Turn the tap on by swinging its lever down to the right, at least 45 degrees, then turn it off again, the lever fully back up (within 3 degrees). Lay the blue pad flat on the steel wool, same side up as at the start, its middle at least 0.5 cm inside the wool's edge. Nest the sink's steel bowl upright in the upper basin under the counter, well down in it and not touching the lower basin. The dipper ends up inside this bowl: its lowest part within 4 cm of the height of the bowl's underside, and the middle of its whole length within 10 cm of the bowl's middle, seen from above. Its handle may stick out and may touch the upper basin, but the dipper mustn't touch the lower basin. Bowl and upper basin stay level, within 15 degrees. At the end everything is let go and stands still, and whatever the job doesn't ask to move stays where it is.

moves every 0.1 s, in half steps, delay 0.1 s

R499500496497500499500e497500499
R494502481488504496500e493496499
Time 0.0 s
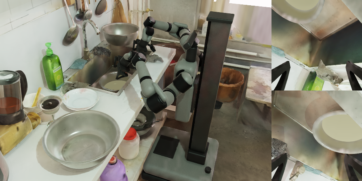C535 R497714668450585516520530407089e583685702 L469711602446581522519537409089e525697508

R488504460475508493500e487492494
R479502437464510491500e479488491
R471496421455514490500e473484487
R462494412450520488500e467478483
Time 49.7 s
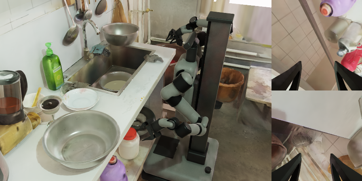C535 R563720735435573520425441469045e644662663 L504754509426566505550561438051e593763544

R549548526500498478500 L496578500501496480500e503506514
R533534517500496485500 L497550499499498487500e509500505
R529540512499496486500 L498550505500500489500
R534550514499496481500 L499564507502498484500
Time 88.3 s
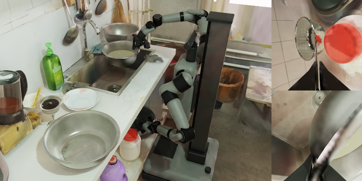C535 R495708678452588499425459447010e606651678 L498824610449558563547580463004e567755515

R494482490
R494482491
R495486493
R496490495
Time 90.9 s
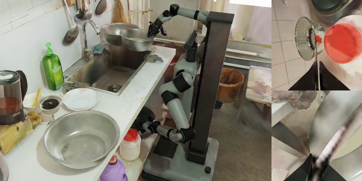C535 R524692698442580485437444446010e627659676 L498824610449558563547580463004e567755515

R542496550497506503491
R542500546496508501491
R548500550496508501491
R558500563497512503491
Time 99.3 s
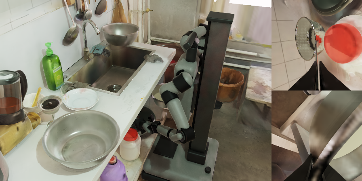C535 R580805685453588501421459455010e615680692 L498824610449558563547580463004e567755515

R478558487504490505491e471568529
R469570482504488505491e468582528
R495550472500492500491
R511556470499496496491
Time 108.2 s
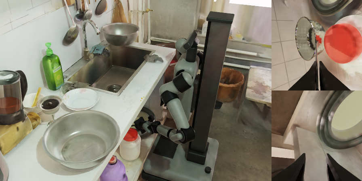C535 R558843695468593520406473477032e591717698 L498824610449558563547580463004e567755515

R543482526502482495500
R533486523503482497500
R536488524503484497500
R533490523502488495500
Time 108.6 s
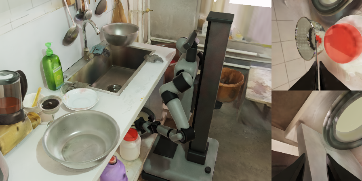C535 R564841697469593517409475467032e593712699 L498824610449558563547580463004e567755515

R524492516501490497500
R520492513501490497500
R523494514503492497500
R523494514503494497500
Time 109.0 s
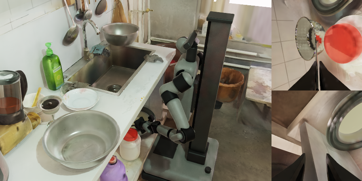C535 R569839699470594515411478460032e594710699 L498824610449558563547580463004e567755515

R519496514501494497500
R518496512501492497500
R518496512501494497500
R514496507
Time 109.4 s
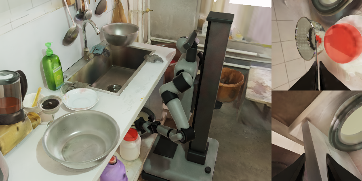C535 R571839701470594514412479457032e594709699 L498824610449558563547580463004e567755515

R509496507
R507498506
R508498503
R506498504
R506498504
R505500502
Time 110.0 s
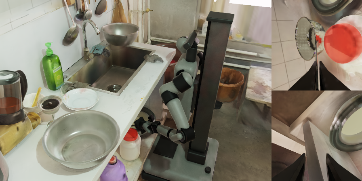C535 R572839701470594514412479456032e595708699 L498824610449558563547580463004e567756515

hold
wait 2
L497506529504504505496
L491514559507510508496
L492506551507508506496
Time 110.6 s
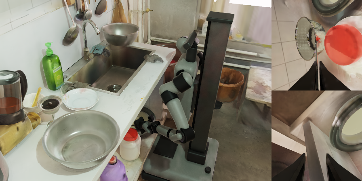C535 R572838702470594514412479456032e595708699 L498826615450557566545582463004e566758518

L496498549507508506496
L504504559506512509496
L513506566507512506496
L523506564503512503496
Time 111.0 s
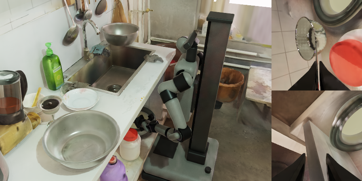C535 R572838702470594514412479456032e595708699 L499827624453553570540584463004e564762525

L525506563501514504496
L528508560501514502496
L537512554500514500496
L540516551497514499496
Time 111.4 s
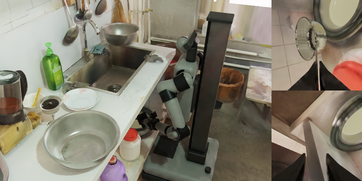C535 R572838702470594514412479456032e595708699 L504829635458552575535585461004e564765531

L543514548497514497496
L546520546497514497496
L546528544495514498496
L544526540497512497496
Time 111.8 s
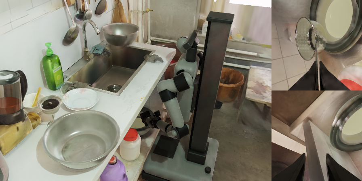C535 R572838702470594514412479456032e595708699 L513833644466554577533583456004e563767536

L545532538497512497496
L541538533497510497496
L535532529497508497496
L529528523499506498496
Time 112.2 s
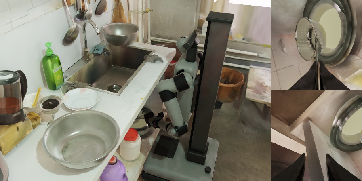C535 R572838702470594514412479456032e595708699 L522842650474559577532580450004e563769543

L519528520
L515528516500504500496
L513522512
L506514509
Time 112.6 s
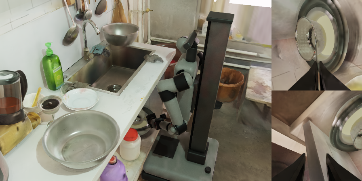C535 R572838702470594514412479456032e595708699 L526848652476559577531580448004e563770547

L503512507
L502512506
L501512504
L500512506
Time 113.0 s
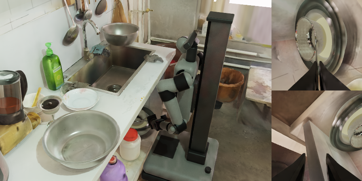C535 R572838702470594514412479456032e595708699 L527851653476559577531580448004e563771550

L502512506
L501508504
hold
hold
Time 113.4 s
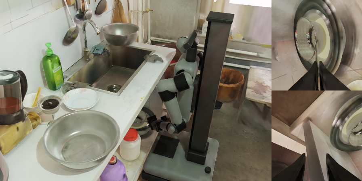C535 R572838702470594514412479456032e595708699 L527853653476559577531580448004e562771553

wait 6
L500518500
L501534502
L500528500
L501518504
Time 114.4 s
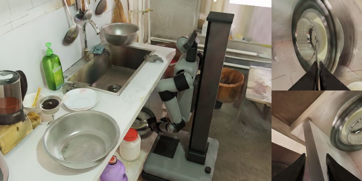C535 R572838702470594514412479456032e595708699 L527858653476559577531580448004e561772556

L496516506
L497520503
L501518502
L501514504
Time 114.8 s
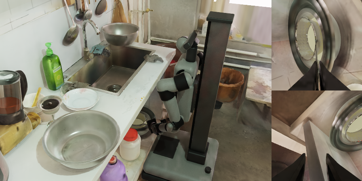C535 R572838702470594514412479456032e595708699 L527862653476559577530580448004e560772560

L499512503
L496512501
L497512503
L501510502
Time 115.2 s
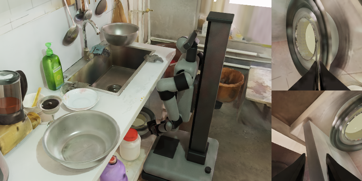C535 R572838702470594514412479456032e595708699 L527864653476559577530580449004e558772563

L501504502
hold
hold
hold
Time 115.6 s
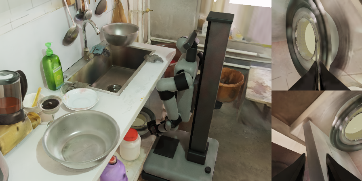C535 R572838702470594514412479456032e595708699 L527865653476558578530580449004e557772565

L502502499499502498536
L500502500499502498536
L501502497497500499528
L503504497497500499508
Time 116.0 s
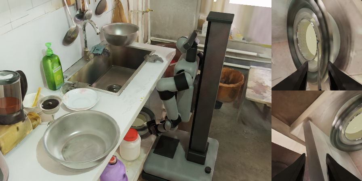C535 R572838702470594514412479456032e595708699 L526864654476558578530581449034e557772565

L505506496
L507508495
L505504496
hold
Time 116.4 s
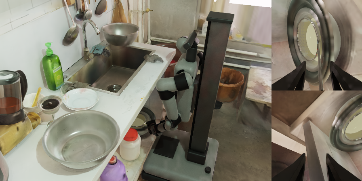C535 R572838702470594514412479456032e595708699 L526864654477558578530581449038e557772564

hold
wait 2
L505492485500500500506
L507484474500500500506
L513478456
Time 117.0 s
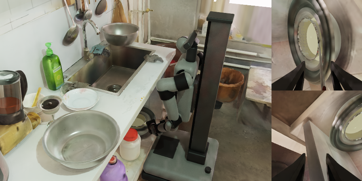C535 R572838702470594514412479456032e595708699 L526861653476557578529581450042e559771560

L519478445
L519474439
L518474437
L516476444
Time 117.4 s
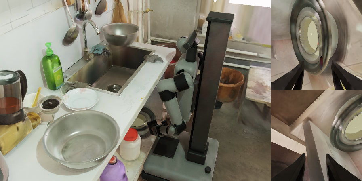C535 R572838702470594514412479456032e595708699 L528855643477558578530581449043e563770547

L515478451e523484445
L510488470e518492469
L506498487
L501504497
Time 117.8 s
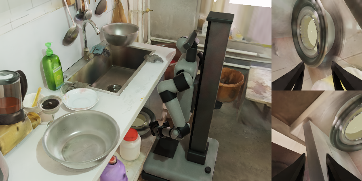C535 R572838702470594514412479456032e595708699 L530852637476558578530581449043e566768539

hold
hold
hold
hold
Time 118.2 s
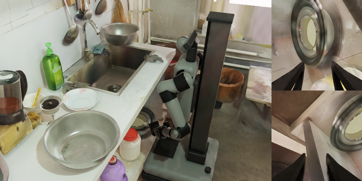C535 R572838702470594514412479456032e595708699 L530852637477558578530581449043e566768538

hold
hold
hold
hold
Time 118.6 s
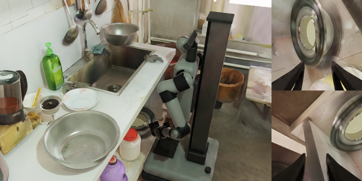C535 R572838702470594514412479456032e595708699 L530853636477558578530580449043e566768538

hold
hold
hold
hold
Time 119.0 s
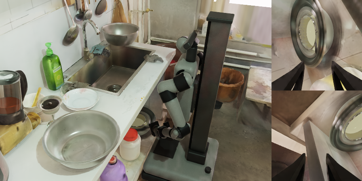C535 R572838702470594514412479456032e595708699 L530853636477558578530580449043e566768538

done
